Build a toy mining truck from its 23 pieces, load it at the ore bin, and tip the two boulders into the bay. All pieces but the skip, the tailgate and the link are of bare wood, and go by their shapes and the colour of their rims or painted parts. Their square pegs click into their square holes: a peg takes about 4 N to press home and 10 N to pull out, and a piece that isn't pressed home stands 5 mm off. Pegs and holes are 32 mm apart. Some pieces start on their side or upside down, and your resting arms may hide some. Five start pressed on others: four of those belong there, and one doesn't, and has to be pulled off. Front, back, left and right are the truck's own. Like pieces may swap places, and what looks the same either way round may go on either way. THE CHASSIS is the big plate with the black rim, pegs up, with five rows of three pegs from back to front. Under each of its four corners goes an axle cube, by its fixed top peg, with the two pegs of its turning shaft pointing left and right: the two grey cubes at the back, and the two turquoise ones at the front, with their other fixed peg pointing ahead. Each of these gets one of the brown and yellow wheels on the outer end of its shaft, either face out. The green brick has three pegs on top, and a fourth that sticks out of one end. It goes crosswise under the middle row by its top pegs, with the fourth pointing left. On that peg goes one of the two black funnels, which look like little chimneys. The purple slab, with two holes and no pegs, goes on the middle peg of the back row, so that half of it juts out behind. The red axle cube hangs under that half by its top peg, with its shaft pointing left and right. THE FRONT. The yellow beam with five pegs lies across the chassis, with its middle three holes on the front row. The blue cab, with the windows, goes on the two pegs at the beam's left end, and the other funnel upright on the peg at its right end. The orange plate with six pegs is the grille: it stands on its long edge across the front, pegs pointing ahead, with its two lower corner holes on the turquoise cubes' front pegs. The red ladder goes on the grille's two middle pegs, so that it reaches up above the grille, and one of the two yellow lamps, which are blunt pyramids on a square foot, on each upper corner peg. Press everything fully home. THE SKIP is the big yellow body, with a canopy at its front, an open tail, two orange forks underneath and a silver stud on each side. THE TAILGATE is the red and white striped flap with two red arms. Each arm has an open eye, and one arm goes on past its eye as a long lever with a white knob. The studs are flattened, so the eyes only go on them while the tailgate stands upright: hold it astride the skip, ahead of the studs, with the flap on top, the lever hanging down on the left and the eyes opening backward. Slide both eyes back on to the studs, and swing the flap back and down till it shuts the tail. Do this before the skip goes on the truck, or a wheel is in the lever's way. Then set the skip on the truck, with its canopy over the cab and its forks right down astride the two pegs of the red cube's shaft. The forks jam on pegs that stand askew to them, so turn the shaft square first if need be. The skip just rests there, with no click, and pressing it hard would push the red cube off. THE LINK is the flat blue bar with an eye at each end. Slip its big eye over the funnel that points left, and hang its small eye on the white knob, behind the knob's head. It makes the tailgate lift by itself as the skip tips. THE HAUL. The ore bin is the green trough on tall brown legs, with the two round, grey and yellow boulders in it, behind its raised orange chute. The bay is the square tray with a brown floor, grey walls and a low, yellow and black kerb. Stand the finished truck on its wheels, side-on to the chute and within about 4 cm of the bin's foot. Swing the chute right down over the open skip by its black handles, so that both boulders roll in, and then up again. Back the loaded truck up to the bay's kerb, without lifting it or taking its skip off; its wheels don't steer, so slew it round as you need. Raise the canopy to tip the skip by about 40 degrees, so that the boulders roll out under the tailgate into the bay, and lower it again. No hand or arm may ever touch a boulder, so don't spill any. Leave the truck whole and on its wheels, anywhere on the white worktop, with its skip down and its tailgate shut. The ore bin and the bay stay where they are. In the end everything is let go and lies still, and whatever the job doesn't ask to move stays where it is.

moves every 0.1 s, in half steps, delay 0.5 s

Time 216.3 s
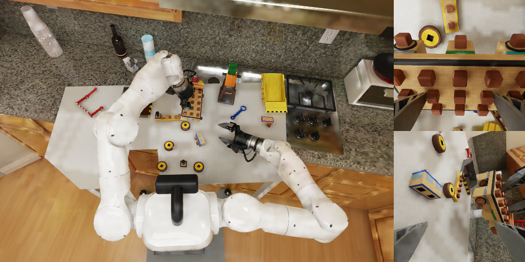C561 R531742386418529550488407534086e608694275 L499724416534593515502483599078e439652336

R507506504474520521500 L559540489492466489490
R506508501477518520500 L557546479493472492490
R503508499479514516500e500490496 L556550472493476492490
R503508499482512514500e501488498 L550546471495480493490
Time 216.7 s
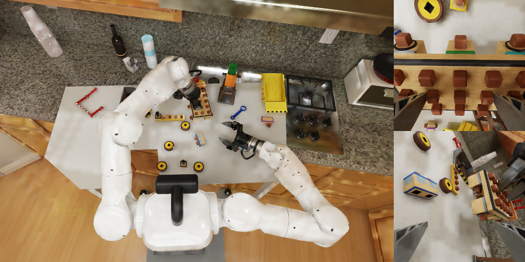C561 R533743387423529556506415553086e608694272 L508729420536591521474488596078e441655338

R503504499485512513500 L543544463496488494490e513494495
R503504499485510513500 L535540461497492496490e518486491
R502502501488508510500 L522536469500494500490
R500504500491506509500 L520528478
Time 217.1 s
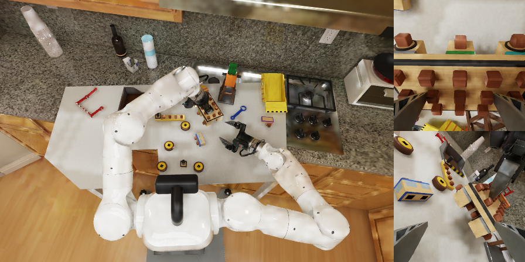C561 R536744388427529562526428564086e607694270 L519736418537589526450495587078e442658339

R498502499492506507500 L519520480500498500490
R504506500485512513500 L512510488
R506506501479516521500 L504504496
R506508501477518524500
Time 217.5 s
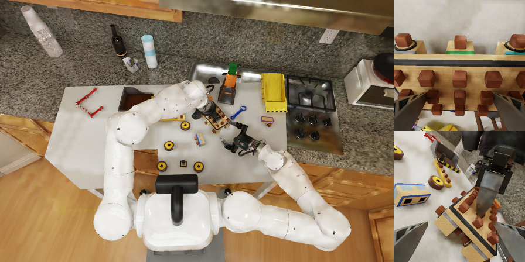C561 R537745388429529564538438569086e607693269 L527745412538589527442501581078e444658340

R506510501477518524500 Le510490494
R506510501476520526500 Le511490492
R506508501476520526500
R504508500478518527500
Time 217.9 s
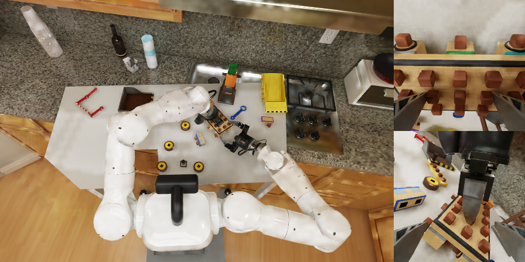C561 R538745389432529567548448570086e607693268 L529748409538589527440501580078e445658339

R506508501479518525500
R506510501479520525500
R503506499480520528500
R499504497488510516500
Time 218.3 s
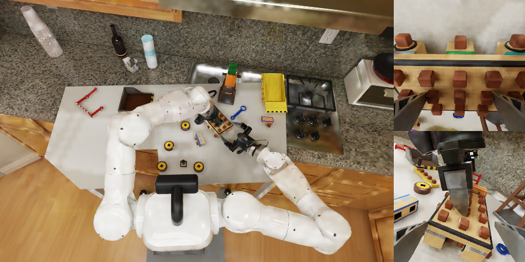C561 R540746390437528572566470569086e607693267 L529749409538589527440501580078e446657339

R497502496497502505500
R496500498
R496502498
hold
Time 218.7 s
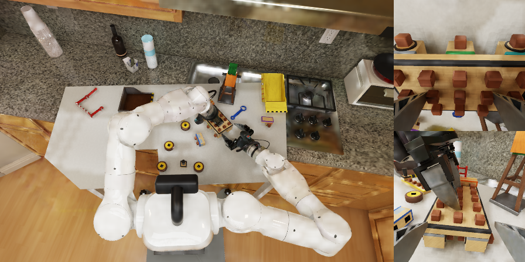C561 R543747391442528577579494561086e607693266 L529748409538588528440500580078e446657339

hold
hold
hold
hold
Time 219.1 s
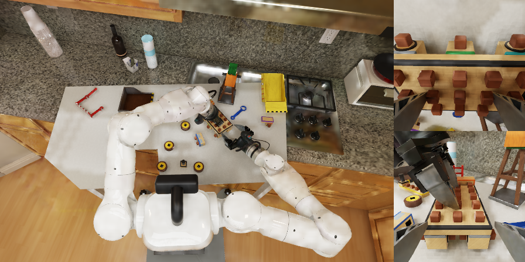C561 R543748391443527578581500559086e607693266 L529748409538588528440500580078e446657339

hold
L501508498
L501516498
L499520497
L499520497
L499518497
L498516499
L498518499
L498514499500500500514
